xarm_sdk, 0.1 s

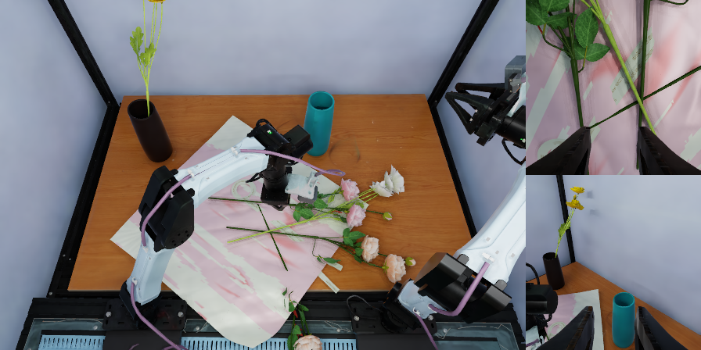R 291 -336 494, 73 68 -9, 68 -73 -1, 26. L 265 -31 131, -4 -13 -99, -99 15 2, 30. Camera -173 -5 959, 53 2 -85, 2 -100 -2
right.set_servo_cartesian([290.7, -335.6, 493.8, -171.0, -84.9, 34.0])
right.set_gripper_position(247)
left.set_servo_cartesian([264.9, -30.9, 130.5, 178.6, -8.0, -98.2])
left.set_gripper_position(285)

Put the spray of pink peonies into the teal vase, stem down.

right.set_servo_cartesian([290.7, -335.6, 493.9, -171.0, -84.9, 33.9])
left.set_servo_cartesian([299.3, -39.7, 97.5, 179.5, -8.8, -97.6])
left.set_gripper_position(289)
